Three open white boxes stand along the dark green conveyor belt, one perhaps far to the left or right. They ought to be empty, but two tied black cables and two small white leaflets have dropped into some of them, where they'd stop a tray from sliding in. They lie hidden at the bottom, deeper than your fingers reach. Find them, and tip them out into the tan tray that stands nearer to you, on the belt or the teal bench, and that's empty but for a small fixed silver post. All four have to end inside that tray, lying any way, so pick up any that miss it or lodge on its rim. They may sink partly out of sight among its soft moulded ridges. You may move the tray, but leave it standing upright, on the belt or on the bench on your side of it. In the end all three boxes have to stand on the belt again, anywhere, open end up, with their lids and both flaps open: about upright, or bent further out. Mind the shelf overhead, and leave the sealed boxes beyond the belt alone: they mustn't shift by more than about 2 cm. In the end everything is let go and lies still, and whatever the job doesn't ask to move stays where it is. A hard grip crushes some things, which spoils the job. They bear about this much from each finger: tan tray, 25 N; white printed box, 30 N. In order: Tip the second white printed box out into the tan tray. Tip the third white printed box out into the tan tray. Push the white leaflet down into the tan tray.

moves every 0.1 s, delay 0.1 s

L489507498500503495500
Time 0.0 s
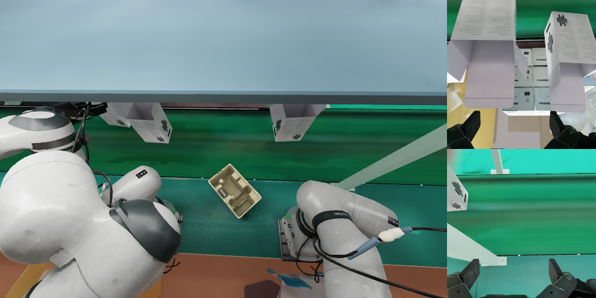C562 R676622303505586551600498493089e572586206 L373624373505554584400499507089e458569243

L479514496499507489500
L470519494499510488500
L471516494500510489500
L477515491502509489500
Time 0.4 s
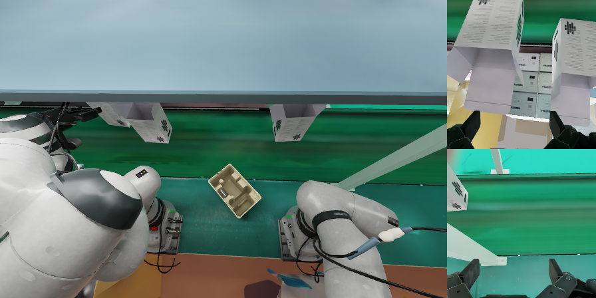C562 R676622303505586551600498493089e572586206 L365630371520553582402513516089e445559251

L478516488503509489500
L478515487504509489500
L479514486505510489500
L481512484506509490500
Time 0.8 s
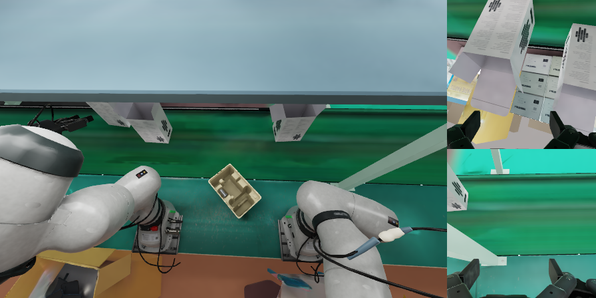C562 R676622303505586551600498493089e572586206 L357636367536546581407526527089e428552261

L483511483506508491500
L485509479509508490500
L484510474512509488500
L484509474512508489500
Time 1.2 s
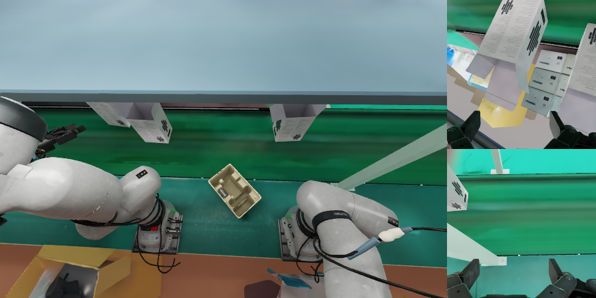C562 R676622303505586551600498493089e572586206 L350641357553528580417536542089e407551277

L488506479511507492500
L493500482511505493500
L493500478512505492500
L493502477513506492500
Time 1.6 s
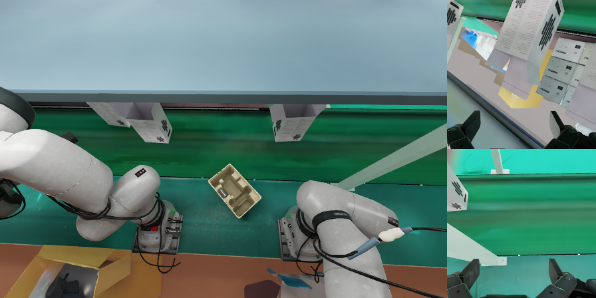C562 R676622303505586551600498493089e572586206 L346643348563508578426538556089e387558290

L493502478514507493500
L495501478516507493500
L497500476517507492500
L498500478517507492500
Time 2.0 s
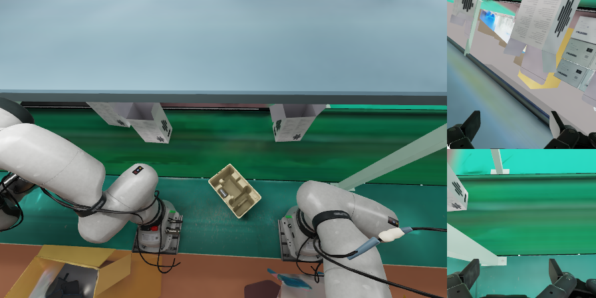C562 R676622303505586551600498493089e572586206 L344644339568484571436533569089e370570297

L499500482517507493500
L500500484518508494500
L500500485518508495500
L501501487518508496500
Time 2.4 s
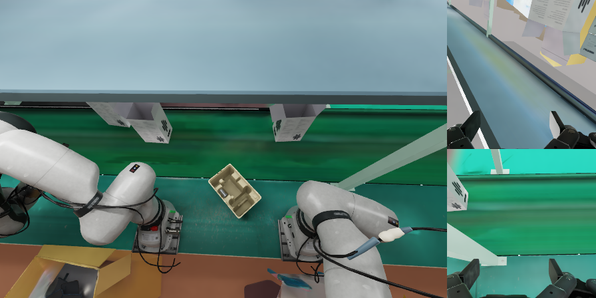C562 R676622303505586551600498493089e572586206 L344643332572461557446519582089e357583297

L502501489518508496500
L504501490518508496500
L504502491518508497500
L504502492519507498500
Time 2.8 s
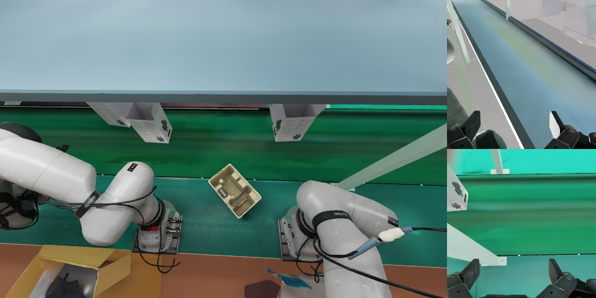C562 R676622303505586551600498493089e572586206 L346644328574444537455500589089e350594298

L504501493519507498500
L505502495519507498500
L505503496519507499500
L505502496519506500500
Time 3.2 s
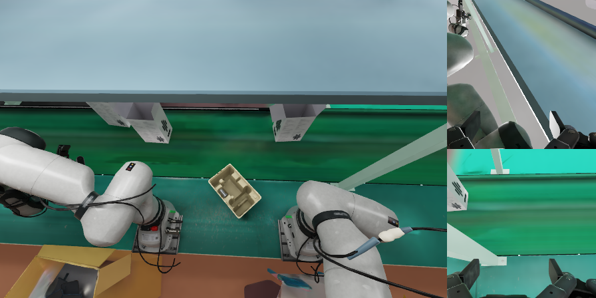C562 R676622303505586551600498493089e572586206 L347644326574435517462480590089e347601298

L505503496520506499500
L505504497520505498500
L504504499520505499500
L502503500519505499500
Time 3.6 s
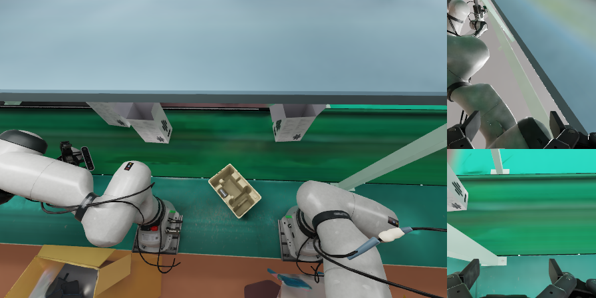C562 R676622303505586551600498493089e572586206 L350645325574433489469452582089e345607298

L501503500519505499500
L501504501520505498500
L501504502520504498500
L500502503520504498500
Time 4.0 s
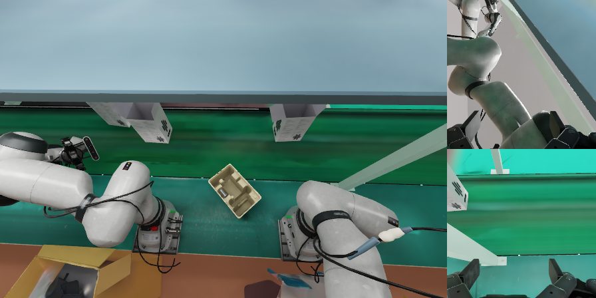C562 R676622303505586551600498493089e572586206 L351646326571437470472434570089e343611298

L499501503519503498500
L499501504520503498500
L499501505520503499500
L499500506520503499500
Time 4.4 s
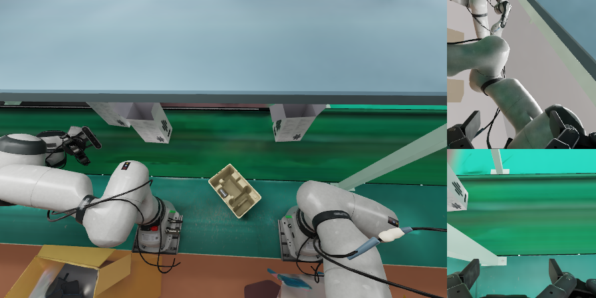C562 R676622303505586551600498493089e572586206 L352646329568448448472416547089e343615299

L500500507520502499500
L501500508520501499500
L501500509520500500500
L502499510520500500500
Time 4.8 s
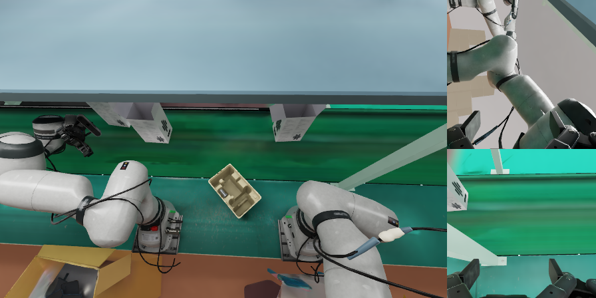C562 R676622303505586551600498493089e572586206 L352645332566462435471408525089e342617300

L503500510520500500500
L505499512520499500500e498504495
L505499512520498500500
L506498513519497500500
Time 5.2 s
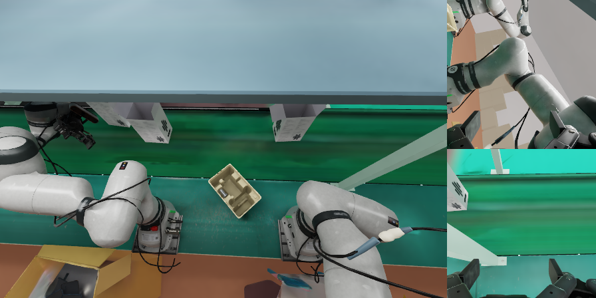C562 R676622303505586551600498493089e572586206 L354644337567484427471405494089e342617299

L508499514519497500500
L510498517520496501500
L510498517520496501500
L510498515518496501500
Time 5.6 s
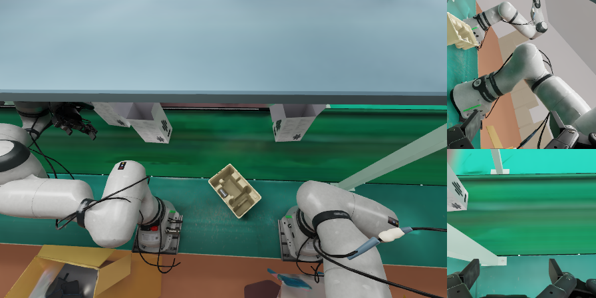C562 R676622303505586551600498493089e572586206 L357643343570502429472409469089e342616297

L510499513515496500500
L509500512512497500500
L506500509509497500500
L505500508507498501500
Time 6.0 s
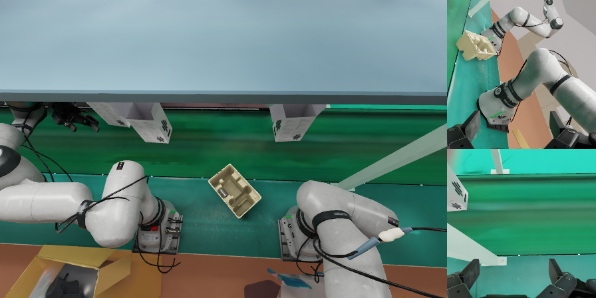C562 R676622303505586551600498493089e572586206 L360642349574518436474419448089e342614293

L505500506506498501500
L504500506506499500500
L504500505506499500500
L504501506505499500500
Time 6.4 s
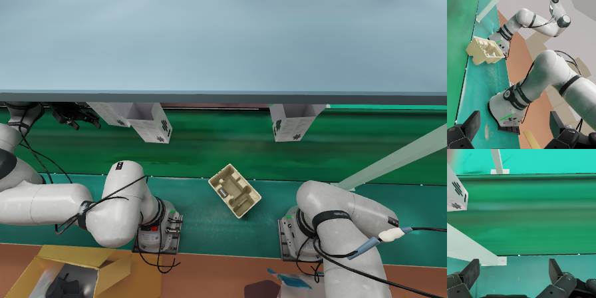C562 R676622303505586551600498493089e572586206 L362641352576524440476424440089e341614292

L504500505504499501500
L502501502
hold
hold
